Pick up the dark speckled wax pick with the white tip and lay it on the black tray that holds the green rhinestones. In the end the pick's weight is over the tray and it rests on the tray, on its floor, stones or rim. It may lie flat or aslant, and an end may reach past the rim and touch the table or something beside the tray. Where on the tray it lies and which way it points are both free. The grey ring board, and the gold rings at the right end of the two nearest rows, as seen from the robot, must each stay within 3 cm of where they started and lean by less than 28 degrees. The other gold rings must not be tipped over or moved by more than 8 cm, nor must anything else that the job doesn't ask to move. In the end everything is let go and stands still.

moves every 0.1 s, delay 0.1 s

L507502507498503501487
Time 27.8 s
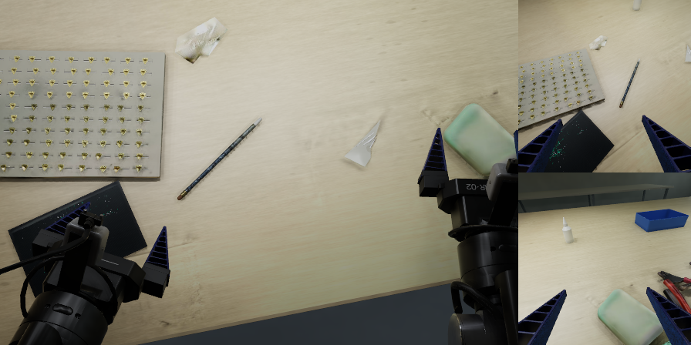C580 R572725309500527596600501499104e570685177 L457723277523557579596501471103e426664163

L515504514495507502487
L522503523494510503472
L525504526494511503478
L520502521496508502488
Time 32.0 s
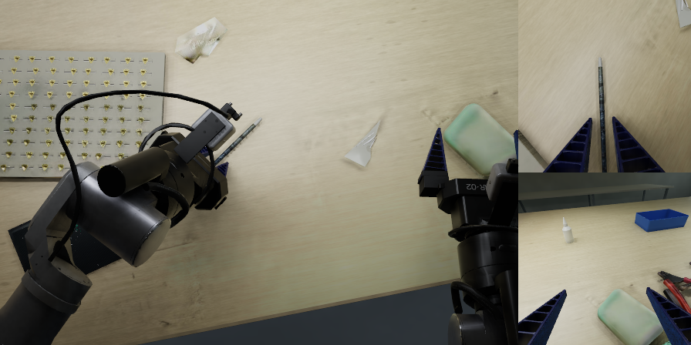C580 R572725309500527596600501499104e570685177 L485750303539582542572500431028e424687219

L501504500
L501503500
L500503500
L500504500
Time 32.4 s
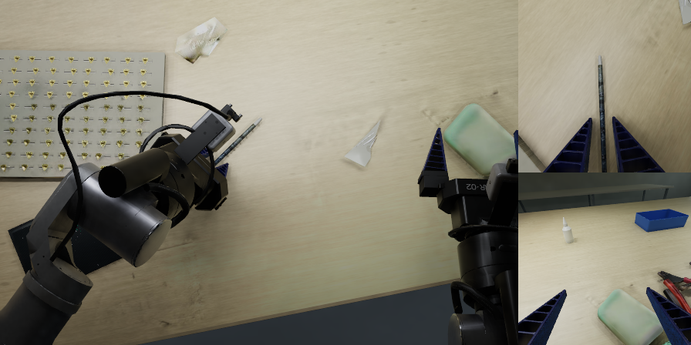C580 R572725309500527596600501499104e570685177 L485751303539582542572500431028e424687219

L501504500
L500500500
L500500500
hold
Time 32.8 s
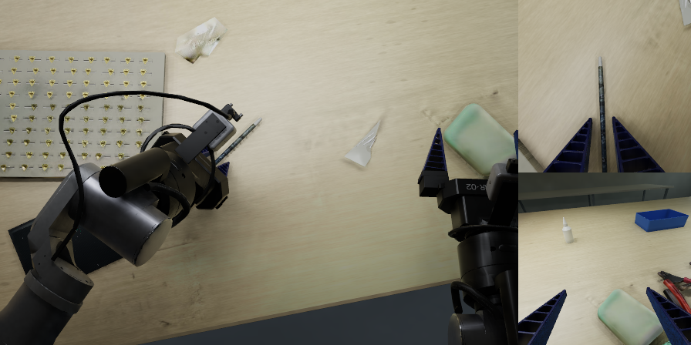C580 R572725309500527596600501499104e570685177 L485751303540582542572500431028e424687220

hold
L500500500500500500472
L500500500500500500472
L500500500500500500486
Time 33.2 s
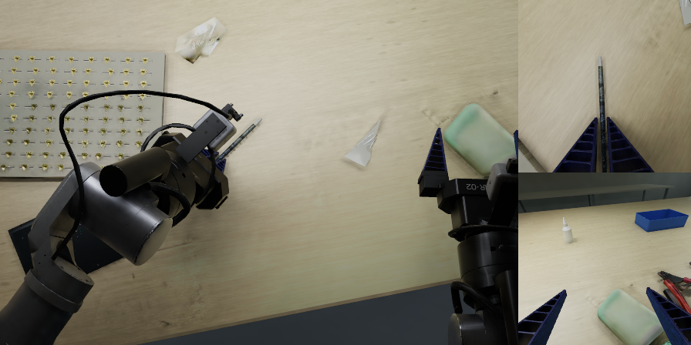C580 R572725309500527596600501499104e570685177 L485751303540582542572500431005e424687220

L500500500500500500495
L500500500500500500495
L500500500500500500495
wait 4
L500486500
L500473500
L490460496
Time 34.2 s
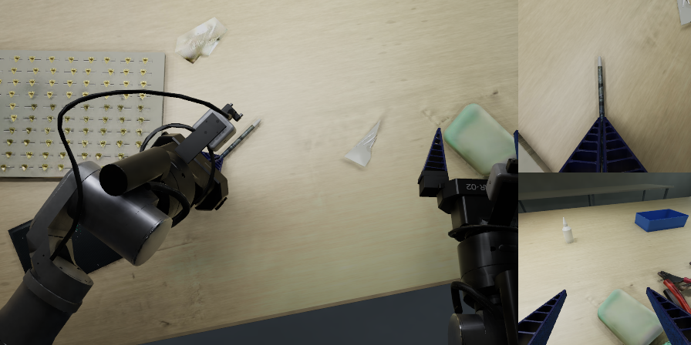C580 R572725309500527596600501499104e570685177 L485747302539583541572500431005e422686219

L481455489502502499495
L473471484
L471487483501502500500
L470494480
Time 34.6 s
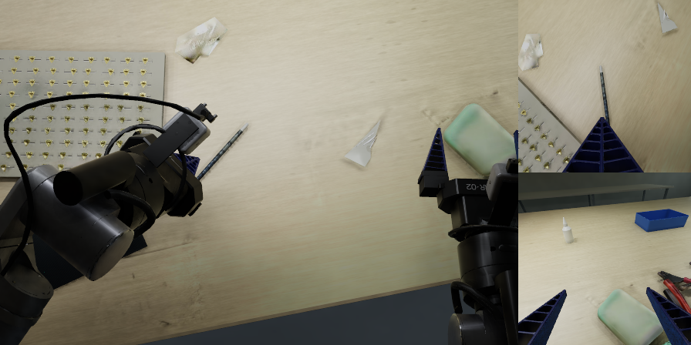C580 R572725309500527596600501499104e570685177 L475735296541582540570500429000e414683215

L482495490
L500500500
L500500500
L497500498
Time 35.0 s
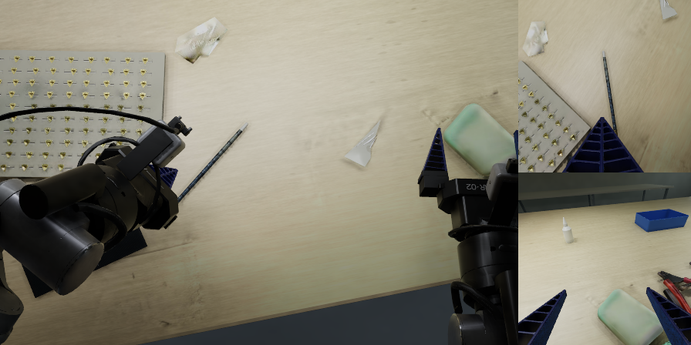C580 R572725309500527596600501499104e570685177 L471735294541582541570501429000e410680211

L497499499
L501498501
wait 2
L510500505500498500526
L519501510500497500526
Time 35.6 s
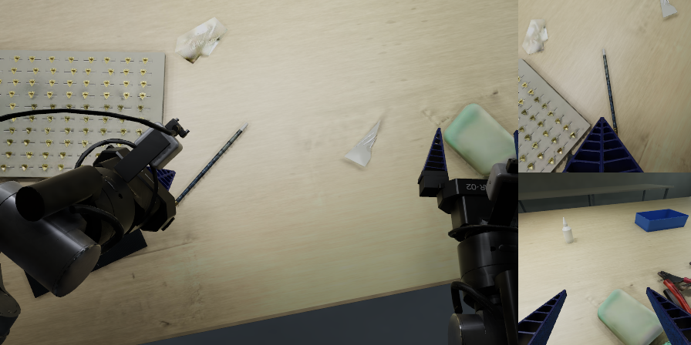C580 R572725309500527596600501499104e570685177 L471735295539582541571501430008e411681212

L522509511499497500518
L517514509499496500500
L514514506499497500500
L511511505500498499500
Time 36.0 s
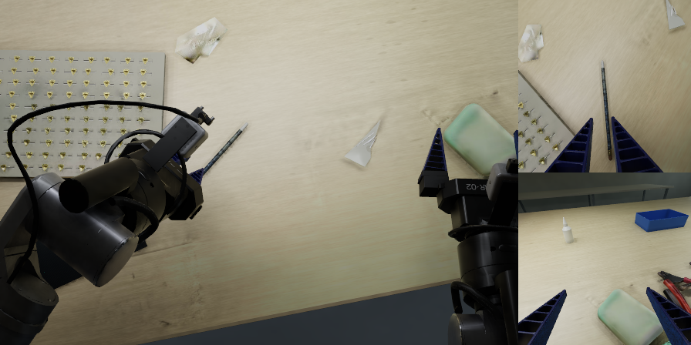C580 R572725309500527596600501499104e570685177 L479739298538582543575500434025e418684215

L507507504
L503508502
L502508502500499500500
L502509500
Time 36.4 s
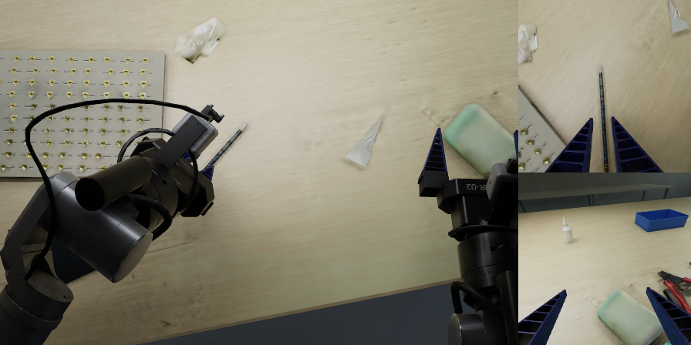C580 R572725309500527596600501499104e570685177 L480742300538582543576500435025e421686215

L502507500
L501507500500499501500
L501506501
L502506500
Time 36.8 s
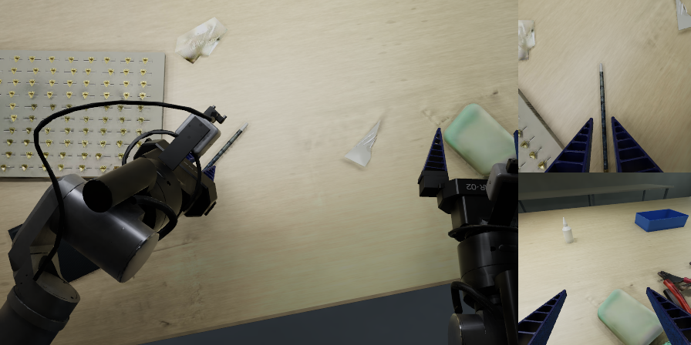C580 R572725309500527596600501499104e570685177 L481744300537582544576500435025e422686215

L501505501
L501503500
hold
hold
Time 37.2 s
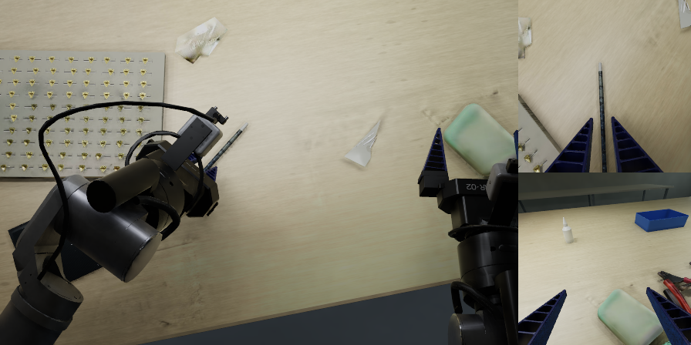C580 R572725309500527596600501499104e570685177 L481746300537582544576500436025e423686215

hold
L501503500500499500500
L500505500
L500507499
L499505499
L500505499
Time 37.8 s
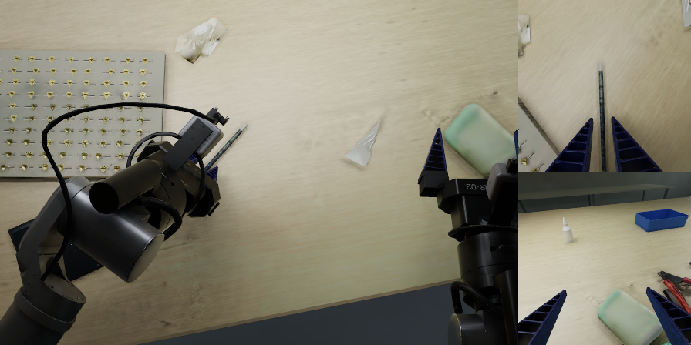C580 R572725309500527596600501499104e570685177 L481747300536582544577500436025e423687214

L500505500
L500506499499500499500
L500504500
L499504500
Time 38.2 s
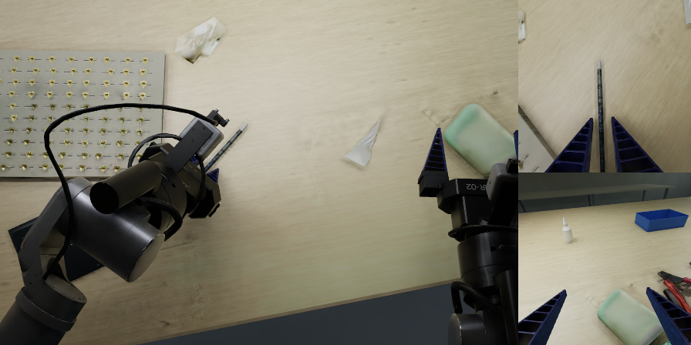C580 R572725309500527596600501499104e570685177 L482749300537582544577499436025e423687214

L499505501
L499504500
L500504499
L501504499
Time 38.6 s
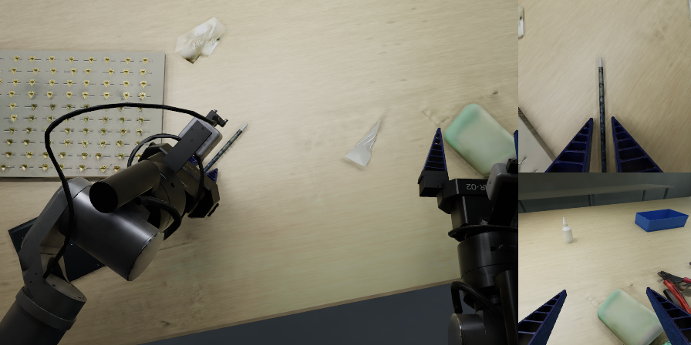C580 R572725309500527596600501499104e570685177 L481751300537582544577500436025e423687215

L500504499e496499503
L500504499e496498503
L500500500
L500500500500500500500
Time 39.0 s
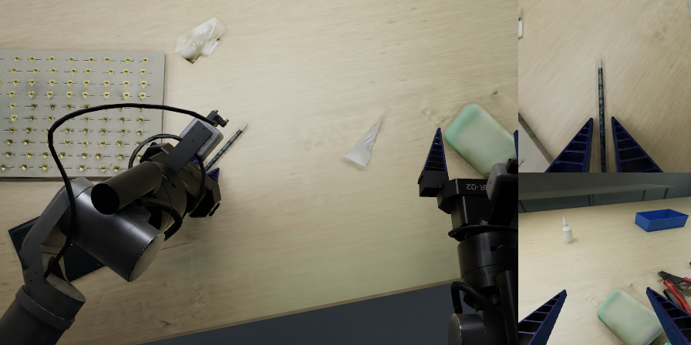C580 R572725309500527596600501499104e570685177 L482751301537582544577499436025e423686215

hold
hold
L499501499500500500474
L499501499500500500474
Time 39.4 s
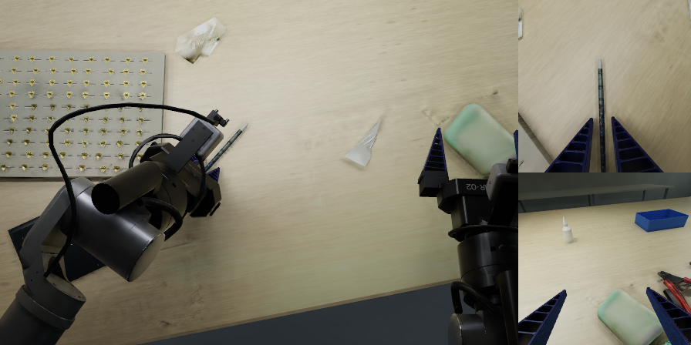C580 R572725309500527596600501499104e570685177 L482751301537581544577499436012e422686215

L500500500500500500488
hold
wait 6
L499487499
L498473499
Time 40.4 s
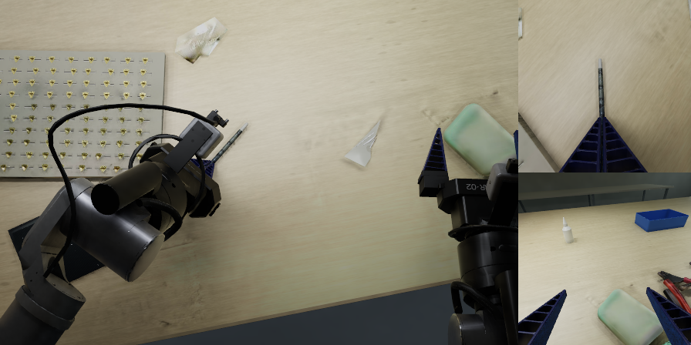C580 R572725309500527596600501499104e570685177 L481750300537582544577499436005e420685214

L485466492501502499496
L470468482501505499496
L464482479501504501495
L469493482501503500495
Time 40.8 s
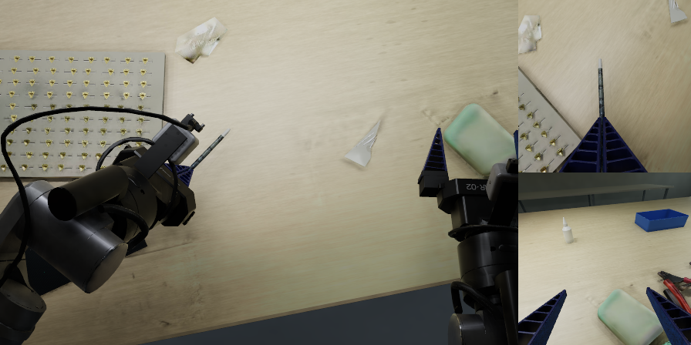C580 R572725309500527596600501499104e570685177 L471739294539582542574500432005e411681211

L471498481500503500495
L480498489
L482498489500501500495
L476497485501502499495
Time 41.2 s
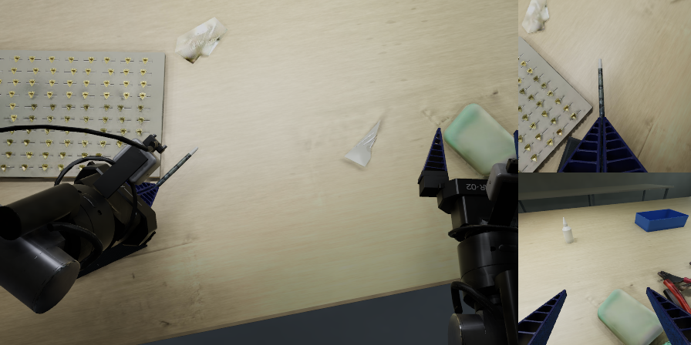C580 R572725309500527596600501499104e570685177 L462738288541582540571499430005e403673204

L468499482501502500495
L481499489
L481500489500502500495
L476499485500503499495
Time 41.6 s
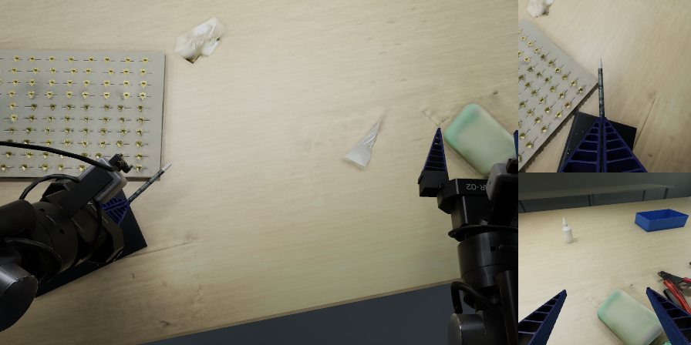C580 R572725309500527596600501499104e570685177 L453738282543581539568499427005e396665198

L466501481500502501495
L479500489
L481506489500501500496
L481509488
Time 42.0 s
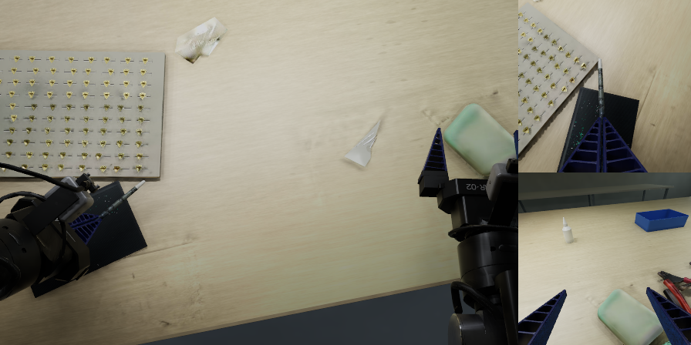C580 R572725309500527596600501499104e570685177 L443739277545581538565500424005e391657194

L476512487499501501495
L482509491
L488505495
L494507497
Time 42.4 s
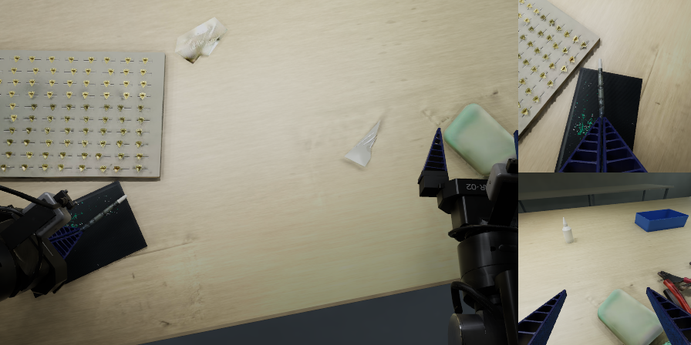C580 R572725309500527596600501499104e570685177 L436743273544582537564499424005e389653192

L497509500
L499510500
L500507501
L500506501
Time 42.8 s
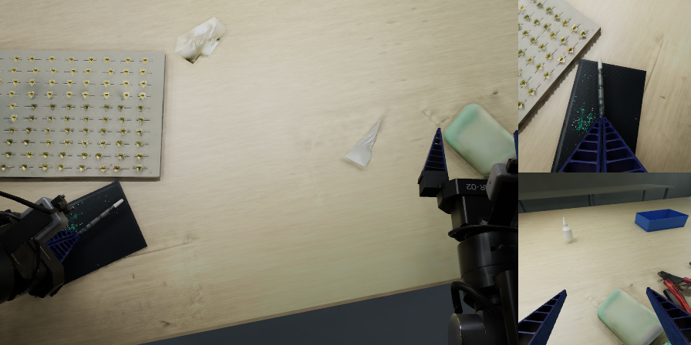C580 R572725309500527596600501499104e570685177 L435747272544582537564500424005e390654192

L500505501e497499505
L500505501e496498506
L500505500
L500505500500501499495
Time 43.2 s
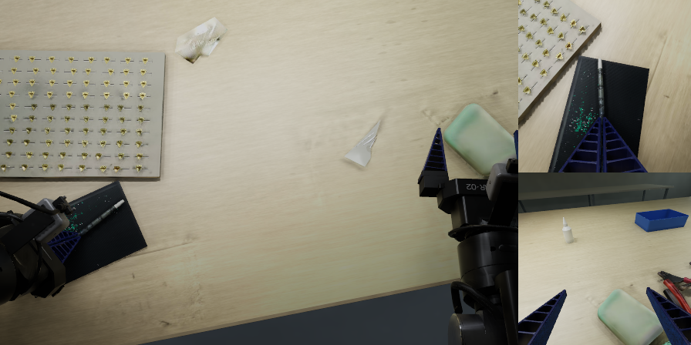C580 R572725309500527596600501499104e570685177 L434749272544582537564500424005e389654194

L501502501
L499500502
hold
hold
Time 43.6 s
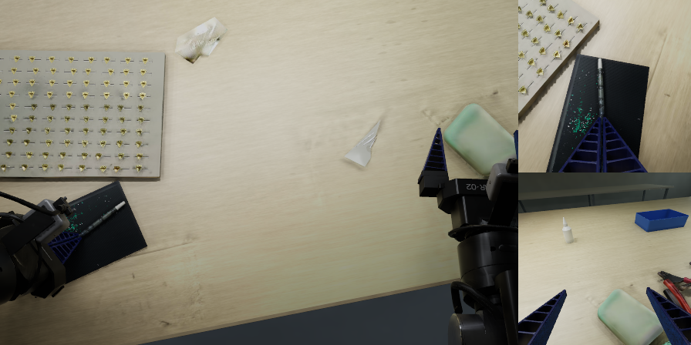C580 R572725309500527596600501499104e570685177 L434750272545582536564499423005e389654194

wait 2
L500500501501500500516
L500500501501500500516
L501500500500499500512
hold
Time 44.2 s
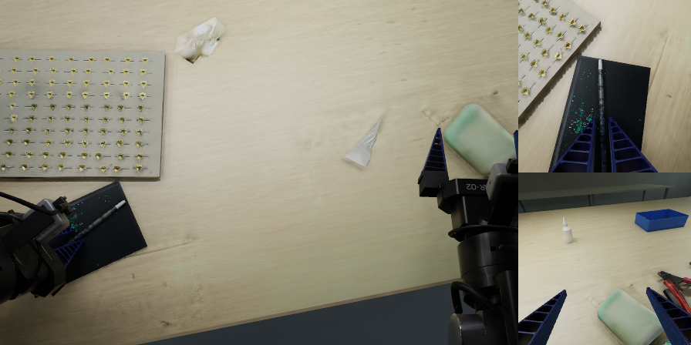C580 R572725309500527596600501499104e570685177 L434750273545581537564499424020e389654194

hold
hold
hold
L499489499500500500511
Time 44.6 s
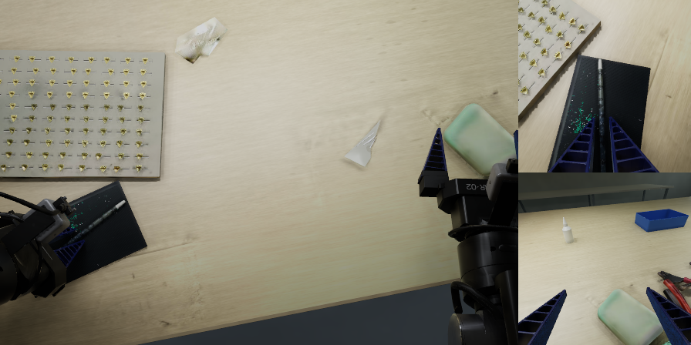C580 R572725309500527596600501499104e570685177 L435750272545581537564499423020e389653194

L498479498500500500511
L495468496500500500521
L492461493500500500516
L490462491500501501514
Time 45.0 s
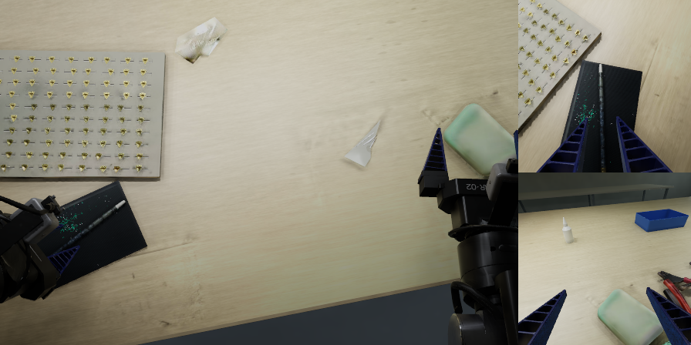C580 R572725309500527596600501499104e570685177 L432737271545581537565499424045e386646191

L490467490500501501507
L494482494
L498495498
hold
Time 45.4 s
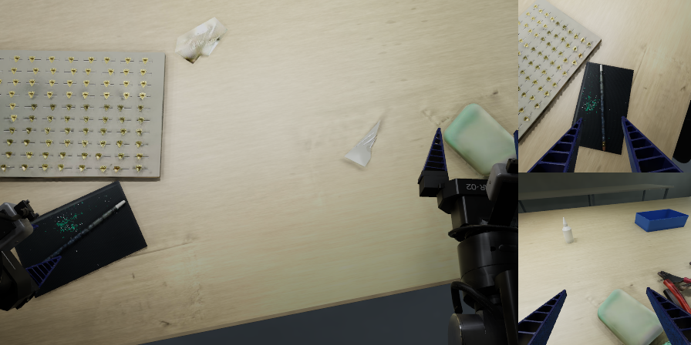C580 R572725309500527596600501499104e570685177 L430729268545582537564500423051e384637189

hold
hold
hold
hold
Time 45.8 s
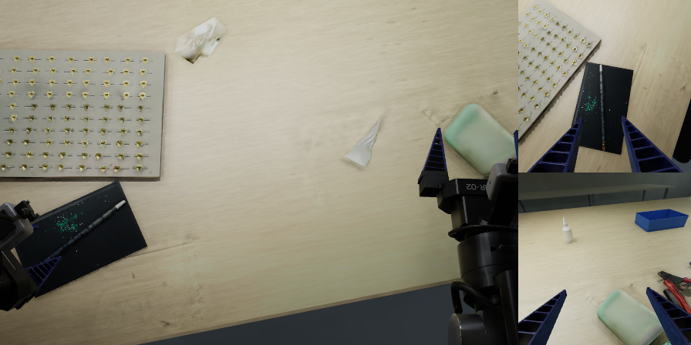C580 R572725309500527596600501499104e570685177 L430729268545582537564500423051e384637189

hold
hold
hold
hold
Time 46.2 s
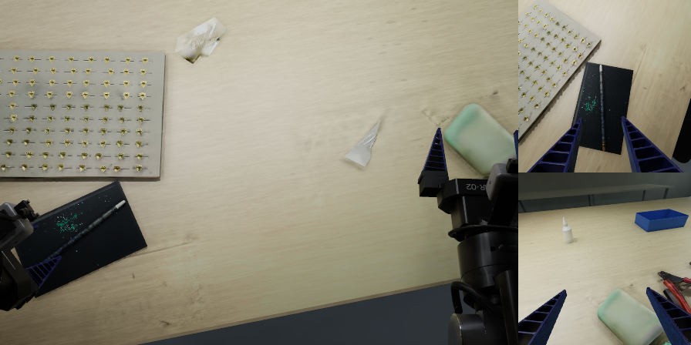C580 R572725309500527596600501499104e570685177 L430729268545582537564500423051e384637189

hold
hold
hold
hold
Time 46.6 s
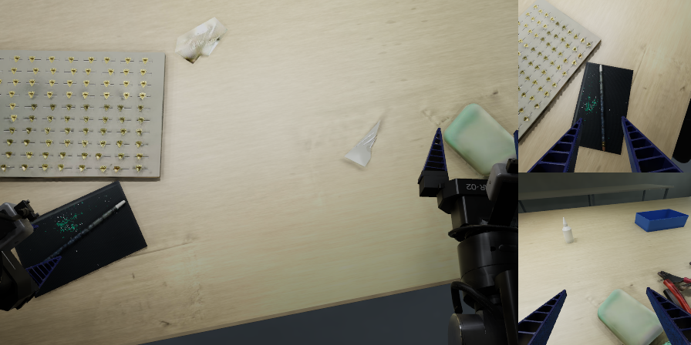C580 R572725309500527596600501499104e570685177 L430729268545582537564500423051e384637189

done
